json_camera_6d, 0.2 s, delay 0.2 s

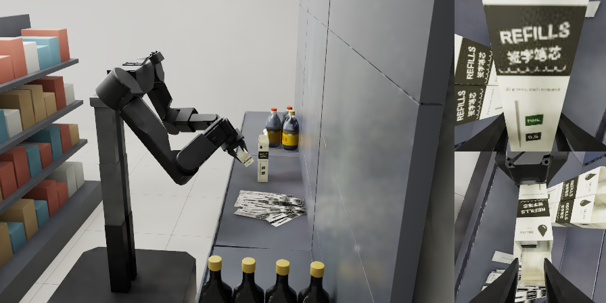R 50 0 1947, 42 58 70, 82 -57 -3, 29. L 78 27 2101, 61 78 -14, -78 62 2, 46. Camera 840, 0 -94 -34
{"right": {"position": [0.050, 0.000, 1.947], "rotation": [-0.379, -0.584, 0.717, 0.822, -0.569, -0.029], "gripper": 0.029}, "left": {"position": [0.078, 0.027, 2.101], "rotation": [-0.097, -0.097, -0.991, -0.785, 0.620, 0.016], "gripper": 0.046}}

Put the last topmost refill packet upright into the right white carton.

{"right": {"position": [0.042, -0.007, 1.923], "rotation": [-0.349, -0.605, 0.715, 0.829, -0.556, -0.065], "gripper": 0.037}, "left": {"position": [0.078, 0.027, 2.100], "rotation": [-0.097, -0.097, -0.991, -0.784, 0.620, 0.016], "gripper": 0.042}}
